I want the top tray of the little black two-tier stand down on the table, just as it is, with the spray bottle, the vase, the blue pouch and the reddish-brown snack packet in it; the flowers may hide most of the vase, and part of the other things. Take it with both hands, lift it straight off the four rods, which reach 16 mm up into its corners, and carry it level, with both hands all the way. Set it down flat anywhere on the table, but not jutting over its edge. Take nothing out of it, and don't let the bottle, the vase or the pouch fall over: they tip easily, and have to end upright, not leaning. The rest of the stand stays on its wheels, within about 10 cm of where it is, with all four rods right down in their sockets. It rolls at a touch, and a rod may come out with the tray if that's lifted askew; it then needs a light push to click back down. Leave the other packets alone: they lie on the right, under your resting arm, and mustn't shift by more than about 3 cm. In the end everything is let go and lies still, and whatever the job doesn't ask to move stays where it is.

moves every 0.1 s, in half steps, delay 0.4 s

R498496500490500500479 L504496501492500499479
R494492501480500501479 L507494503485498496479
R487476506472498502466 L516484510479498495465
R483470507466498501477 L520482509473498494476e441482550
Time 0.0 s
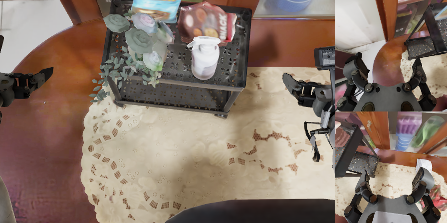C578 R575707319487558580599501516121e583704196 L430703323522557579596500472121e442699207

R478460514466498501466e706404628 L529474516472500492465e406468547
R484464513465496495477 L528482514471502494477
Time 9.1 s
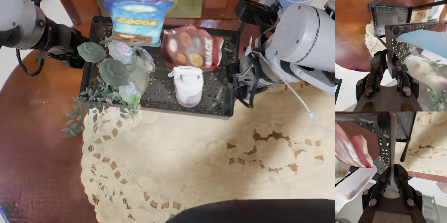C578 R531699304465594503593535490008e616630259 L464698320545589505589455487011e396640248

R472502439e486462502 L469496444
R473504443 L470500448
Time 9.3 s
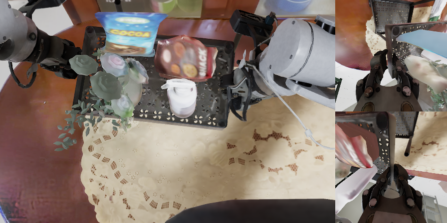C578 R528699298465594503593535490008e616625259 L461698314546589505588455487011e393639243

R470508438 L467504442
R479506455e483476507 L476502459
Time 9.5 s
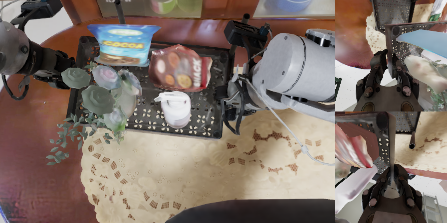C578 R525699292465594503593535489008e615622259 L458698308546589505588455487011e389637238

R484522462e479480509 L481518467
R483540458 L478536463
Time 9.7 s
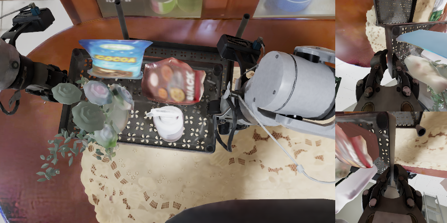C578 R522699287465594503593535490008e614620259 L455698303546589505588455487011e386636232

R483560452 L479556459
R486570462e469512521 L483566468
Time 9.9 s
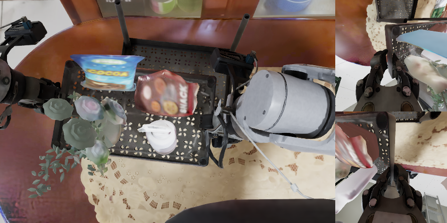C578 R520700282465594503593535490008e613618259 L452699297546589505588455487011e384634227

R491562471e467498519 L488558476
R497564480 L492560485
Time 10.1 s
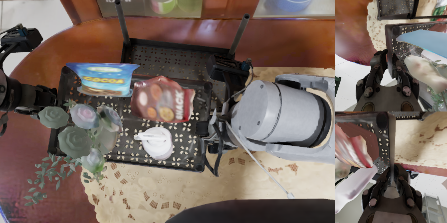C578 R518703279465594504593535490008e611618261 L450702294546589506588455486011e383633224

R498570486 L495566493
R500580484 L497574490
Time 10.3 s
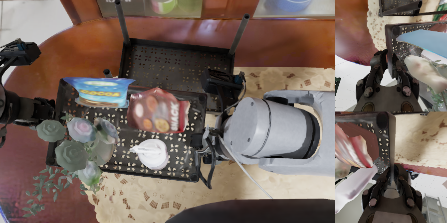C578 R516710276465594504593535490008e609619262 L449709291546589506588455487011e383633221

R500552488e472504514 L497546492
R500552490e470502515 L499546496
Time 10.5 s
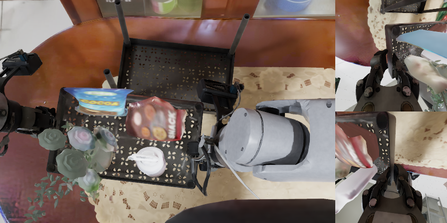C578 R515715274465594504593535490008e607621264 L448714290546589506588455487011e383634221

R504564499 L501558504
R505578493 L502574500
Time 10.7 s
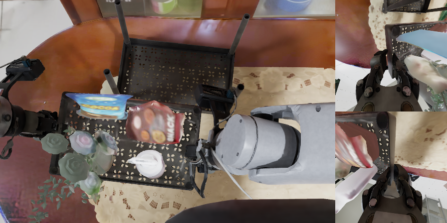C578 R515722274465594504593535490008e605623265 L447722289546589506588455487011e383635222

R503580491 L502576498
R503580491 L500576500
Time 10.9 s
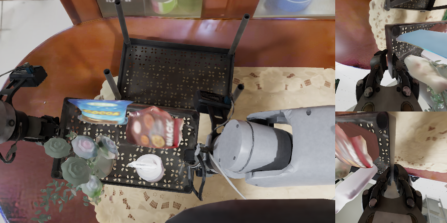C578 R515726273465594504593535490008e602625267 L447726289546589506588455487011e383637223

R503582491 L500574498
R503580491 L500574498e516546512
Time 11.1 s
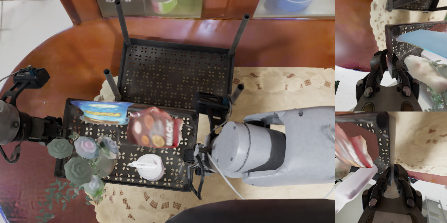C578 R515734274465594504593535490008e600627268 L447733289546589506588455487010e384640225

R503580491 L502574498e518550509
R503580491e485566496 L502574500
